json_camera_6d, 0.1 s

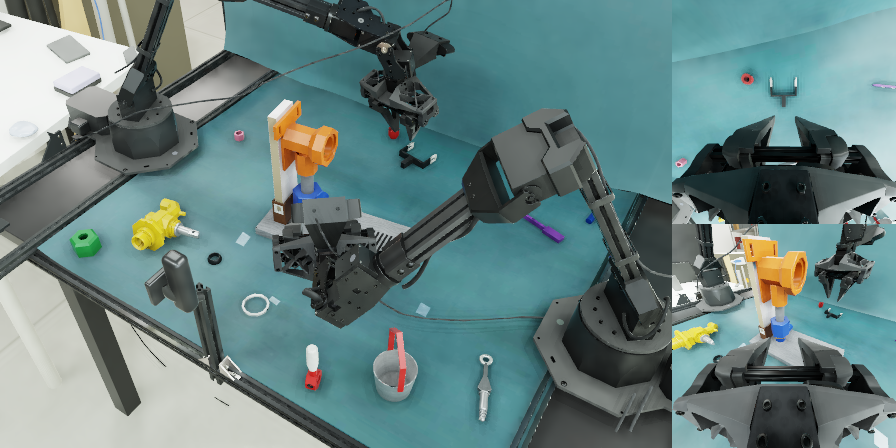R -26 -6 1004, -11 -56 82, 99 -9 8, 47. L 128 -181 1204, 21 58 78, 70 47 -54, 34. Camera 796, 0 -73 -69
{"right": {"position": [-0.026, -0.006, 1.004], "rotation": [-0.026, -0.824, -0.566, 0.993, -0.086, 0.079], "gripper": 0.047}, "left": {"position": [0.128, -0.181, 1.204], "rotation": [0.686, -0.661, 0.305, 0.695, 0.471, -0.543], "gripper": 0.034}}

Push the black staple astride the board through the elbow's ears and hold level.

{"right": {"position": [-0.026, -0.006, 1.004], "rotation": [-0.026, -0.824, -0.566, 0.993, -0.085, 0.079], "gripper": 0.049}, "left": {"position": [0.128, -0.168, 1.220], "rotation": [0.682, -0.662, 0.313, 0.704, 0.475, -0.529], "gripper": 0.033}}
